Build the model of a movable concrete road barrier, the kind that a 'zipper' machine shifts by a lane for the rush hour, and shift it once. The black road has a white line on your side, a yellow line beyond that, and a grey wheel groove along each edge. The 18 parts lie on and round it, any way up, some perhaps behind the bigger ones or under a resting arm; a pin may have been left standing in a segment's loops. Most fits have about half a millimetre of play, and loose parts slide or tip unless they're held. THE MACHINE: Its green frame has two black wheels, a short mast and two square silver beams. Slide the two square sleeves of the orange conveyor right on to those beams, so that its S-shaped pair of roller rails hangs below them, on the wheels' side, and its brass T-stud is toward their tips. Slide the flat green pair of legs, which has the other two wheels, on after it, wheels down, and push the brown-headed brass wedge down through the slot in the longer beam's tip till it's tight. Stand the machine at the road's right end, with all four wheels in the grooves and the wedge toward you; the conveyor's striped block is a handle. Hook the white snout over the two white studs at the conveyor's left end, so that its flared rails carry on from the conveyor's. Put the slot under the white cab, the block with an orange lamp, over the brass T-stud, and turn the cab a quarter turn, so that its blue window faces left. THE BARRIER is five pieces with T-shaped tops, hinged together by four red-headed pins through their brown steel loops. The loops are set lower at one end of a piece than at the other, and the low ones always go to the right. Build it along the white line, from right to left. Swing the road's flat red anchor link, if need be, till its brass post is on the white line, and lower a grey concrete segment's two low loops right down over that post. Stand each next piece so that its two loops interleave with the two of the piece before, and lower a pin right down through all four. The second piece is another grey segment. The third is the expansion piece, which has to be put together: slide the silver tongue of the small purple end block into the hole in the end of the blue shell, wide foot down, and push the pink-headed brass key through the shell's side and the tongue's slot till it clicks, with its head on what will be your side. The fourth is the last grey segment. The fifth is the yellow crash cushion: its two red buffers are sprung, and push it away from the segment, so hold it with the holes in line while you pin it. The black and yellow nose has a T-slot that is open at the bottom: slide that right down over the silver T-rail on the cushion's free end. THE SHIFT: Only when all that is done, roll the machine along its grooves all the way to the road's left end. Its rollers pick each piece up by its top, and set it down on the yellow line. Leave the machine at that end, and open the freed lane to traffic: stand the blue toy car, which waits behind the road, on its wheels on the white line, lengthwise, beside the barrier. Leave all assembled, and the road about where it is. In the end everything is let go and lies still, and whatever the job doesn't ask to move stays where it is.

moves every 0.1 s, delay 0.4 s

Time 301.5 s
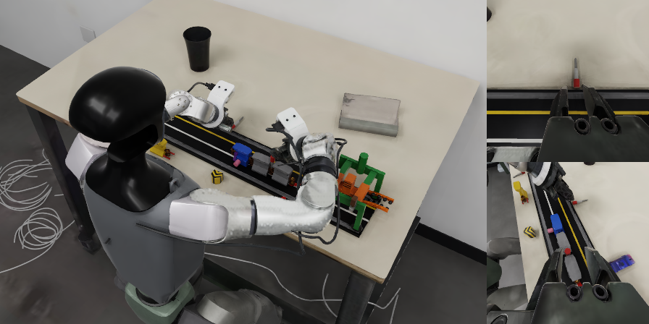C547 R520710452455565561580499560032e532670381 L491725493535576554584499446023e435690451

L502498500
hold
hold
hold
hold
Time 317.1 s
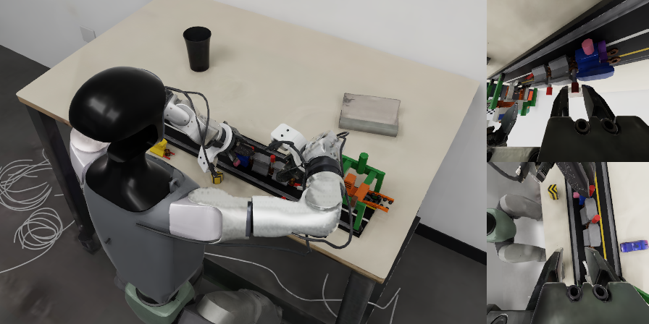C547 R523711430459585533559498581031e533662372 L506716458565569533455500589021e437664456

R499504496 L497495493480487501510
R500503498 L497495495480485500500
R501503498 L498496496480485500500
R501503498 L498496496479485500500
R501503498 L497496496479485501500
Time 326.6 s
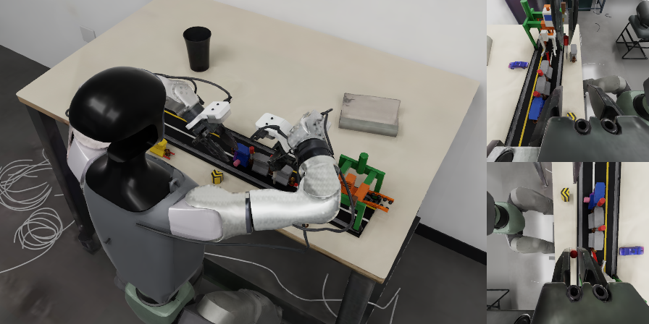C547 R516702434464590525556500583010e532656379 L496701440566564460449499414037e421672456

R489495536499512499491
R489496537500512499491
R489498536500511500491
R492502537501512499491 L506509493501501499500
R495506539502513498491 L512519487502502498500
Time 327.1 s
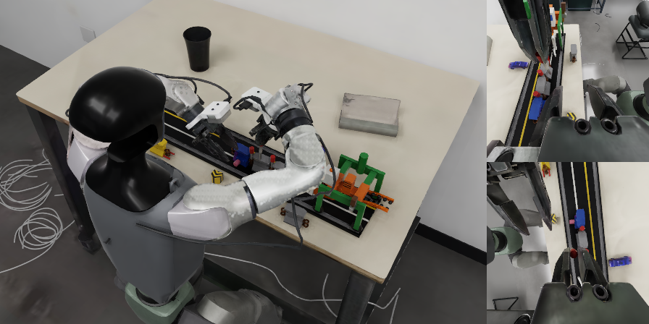C547 R509698449467591527567502574010e525655395 L496701440566564460449499414037e421672456

R497507538502513496491 L516524483503503497500
R502503525502509496491 L522524485503502497500
R505499512502504497491 L528523485502501497500
R510499503501502497491 L530519489502500496500
R505500501501500497491 L530518489501499497500
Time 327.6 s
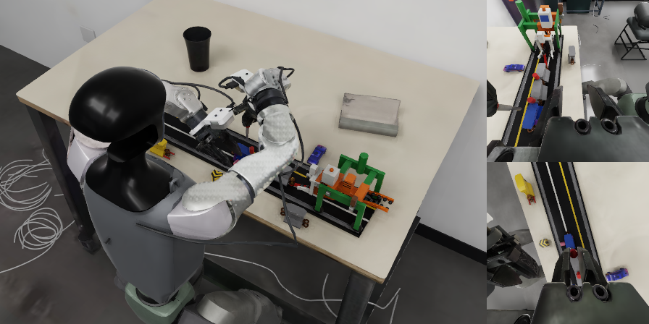C547 R502700466471590532578502562010e515656408 L500705436567562459447501415037e425675455

R505501500500500496491 L531517488
R504501500500500497491 L531516488501498498500
R504501500 L530515488501497499500
L529512488501496500500
L525511488501497501500
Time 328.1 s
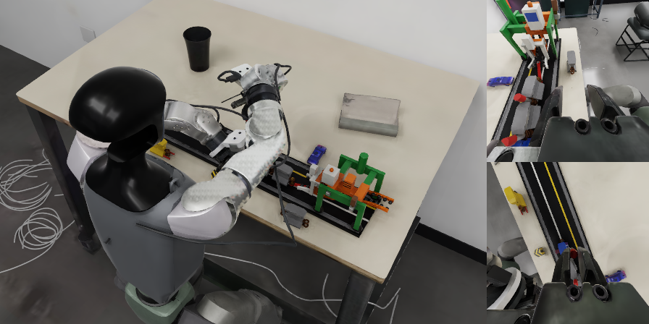C547 R502700469473590535580501560010e510657411 L513713427569558457445503416037e436683453

L520509493502497501500
L516506494502498503500
L513503494502499504500
L511501493502500505500
L508501494501500505500
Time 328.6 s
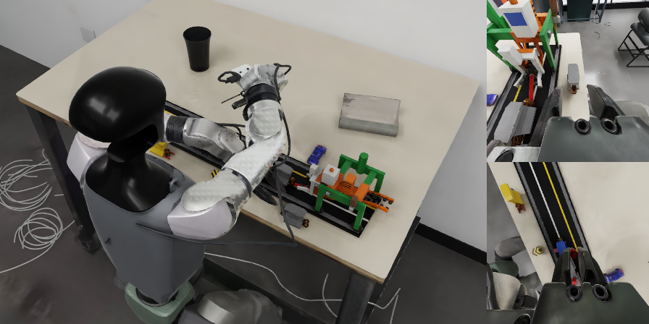C547 R503700469475590535580500559010e510657411 L524717421571557459449502414037e447687448

L507501495500500505500
L506500495500500504500
L507499495500500503500
L507498494500500503500
L505499496
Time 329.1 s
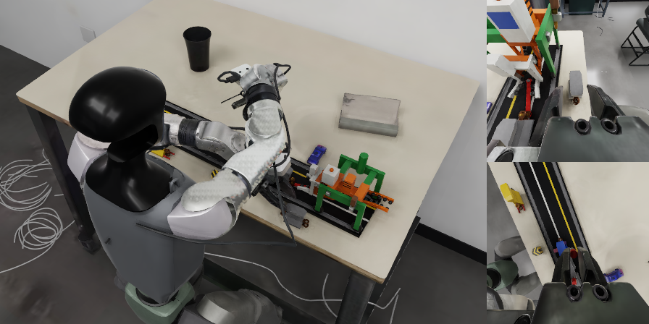C547 R503700469475590535580499559010e510657411 L529718419568562461450500413037e454685445

L502499498
L501499499
L501498498
L501498498
L500498498
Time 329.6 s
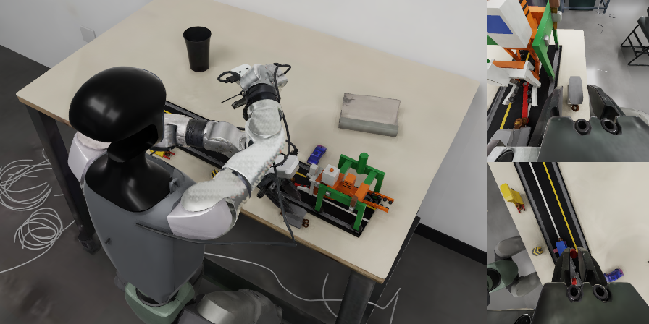C547 R503700469475590535580499559010e510656411 L531719417566564461451498413037e457684443

L500499498
hold
hold
L502504497
L503508496
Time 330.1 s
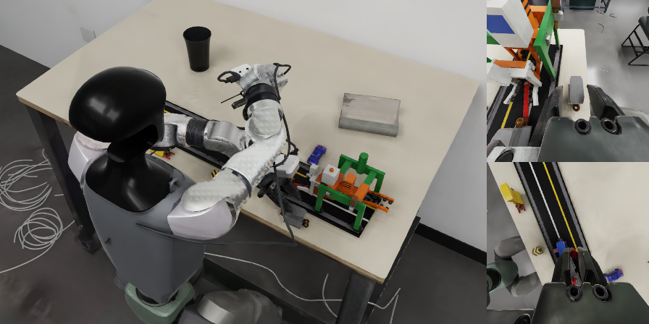C547 R503700469475590535580499559010e510656411 L531718417566565462451498413037e458684443

L504511497
L502513500
L502513500
L502513500
L502513500
L501512501
L500509502
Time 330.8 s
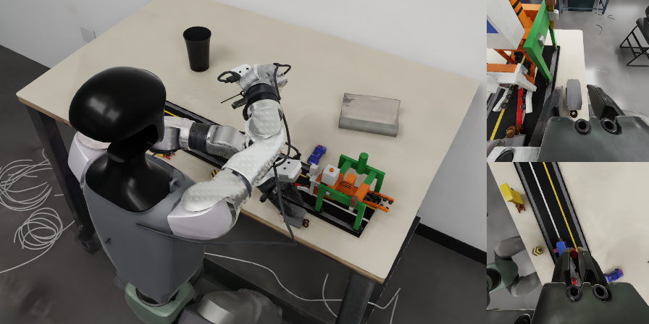C547 R503700469475590535580499559010e510656411 L533720415566564460450497413037e459685441

L499506502
L499505502
L499505501
L499505501501500501463
L499503501501500501463
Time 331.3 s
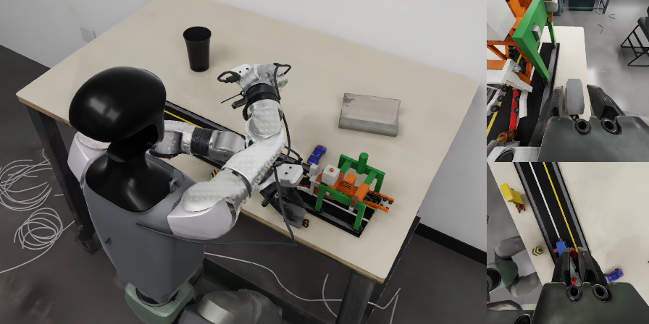C547 R503700469475590535580499559010e510656411 L534723415566564461451498413037e460686440

L499502501501500500477
L499502501501500500479
L499501500500500500479
L499501500500500501479
hold
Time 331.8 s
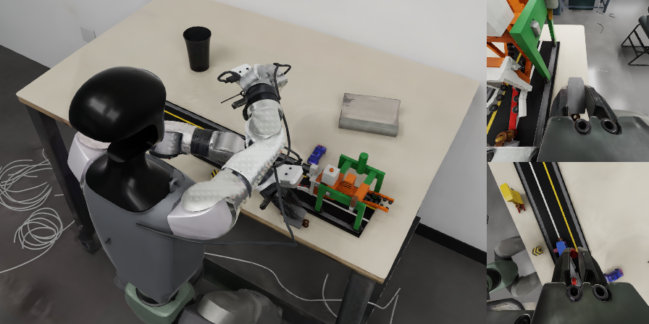C547 R503700469475590535580499559010e510656411 L534724415566564461450498413022e459686440

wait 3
L493489502
L487477504500498500490
L476475509500497499490
L473473509498498495490
L469478510498498495490
L480482504498499495490
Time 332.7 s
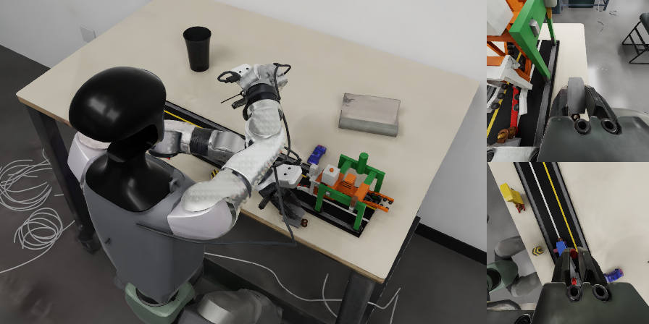C547 R503700469475590535580499559010e510656411 L531723417564567463451499413022e457686442

L481481506499500495490
L479480513499501496490
L473479521499500496490
L482482510498501496490
L483483510498502496490
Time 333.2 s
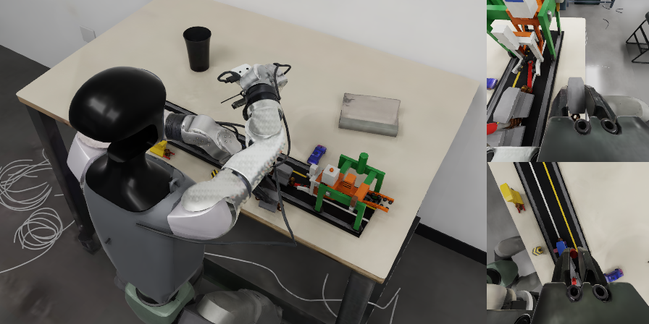C547 R503700469475590535580499559010e510656411 L518718422567566466455500411022e445685450

L480483514498503496490
L474483524499502496490
L484484514499502495490
L485486515500502495490
L481487519500503495490
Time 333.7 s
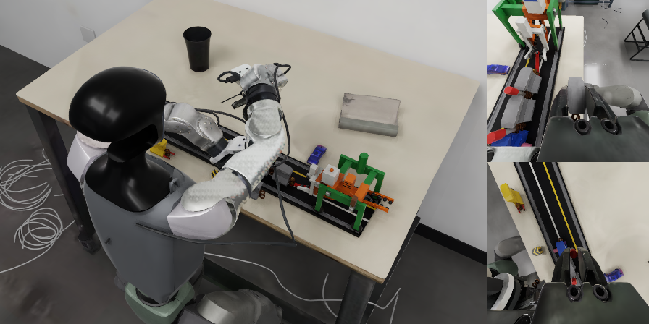C547 R503700469475590535580499559010e510656411 L506714431566567467455500411022e433682454

L475488529501502495490
L485488519501503495490
L486490521501502495490
L483493526500502496490e483500495
L477494535501501496490e480499494
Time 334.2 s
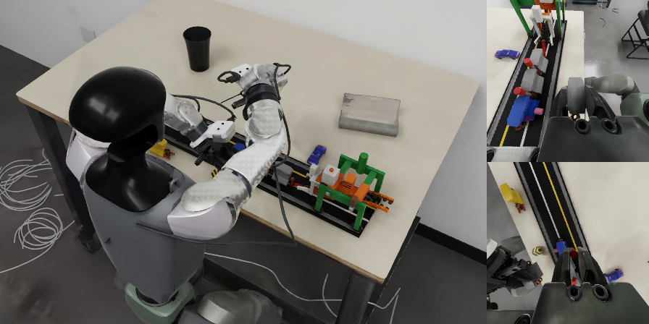C547 R503700469475590535580499559010e510656411 L495712440565566464453498412022e421679454

L486492526502501496490
L489494529503501496490
L490499532501501496490
L486502542501500497490
L490500531502500497490
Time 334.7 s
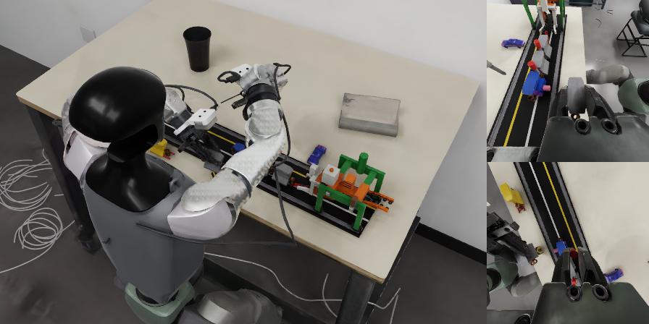C547 R503700469475590535580499559010e510656411 L486712449565565461451497413022e413678453

L500501530502501497490
L506502528502501497490
L508504532502499498490
L504504529
L504502524
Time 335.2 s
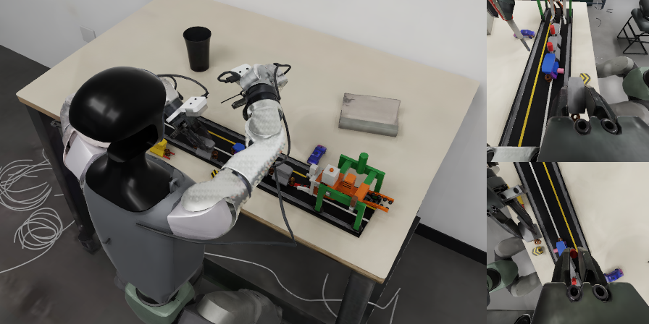C547 R503700469475590535580499559010e510656411 L482714460564564458448497415022e415679453

L502499517
L503500512
L504501507
L506502506
L506501506
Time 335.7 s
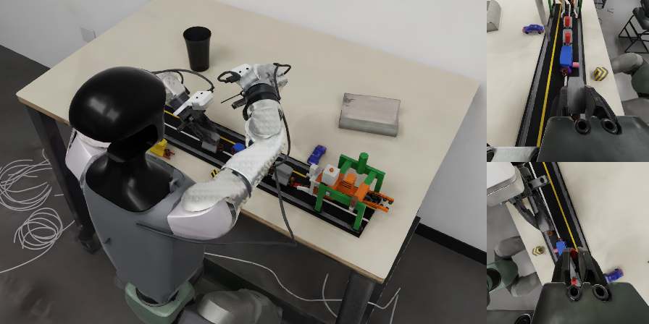C547 R503700469475590535580499559010e510656411 L484718470565565460449497414022e423681454

L506501505
L506501505
L505499505
L503497505
L501496504
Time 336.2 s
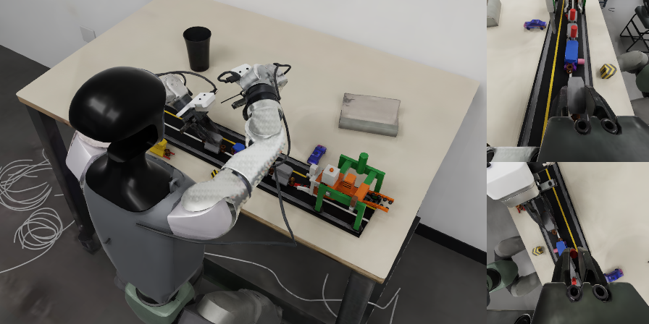C547 R503700469475590535580499559010e510656411 L486721471565565460450497414022e426683454

L501495503
L501495503
L501495503
L501496503
L501497502
